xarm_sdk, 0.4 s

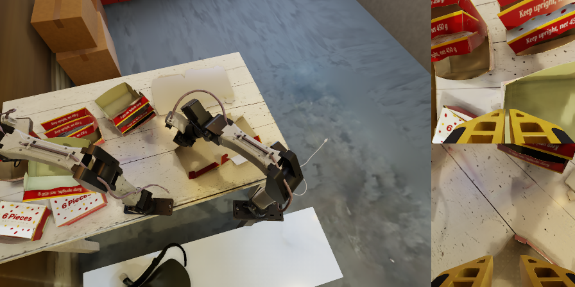R 228 104 221, 20 66 -73, 95 -31 -1, 20. L 118 577 290, 39 33 -86, 28 -93 -24, 2. Camera -195 -41 989, 46 0 -89, 3 -100 2
right.set_servo_cartesian([227.8, 104.2, 221.5, -179.2, -43.4, 71.6])
right.set_gripper_position(183)
left.set_servo_cartesian([117.6, 577.4, 290.0, -164.5, -27.2, 9.2])
left.set_gripper_position(15)

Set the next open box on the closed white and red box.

right.set_servo_cartesian([216.7, 121.0, 220.5, -178.1, -43.5, 73.1])
right.set_gripper_position(184)
left.set_servo_cartesian([80.7, 576.5, 247.9, -170.6, -24.7, 3.1])
left.set_gripper_position(0)
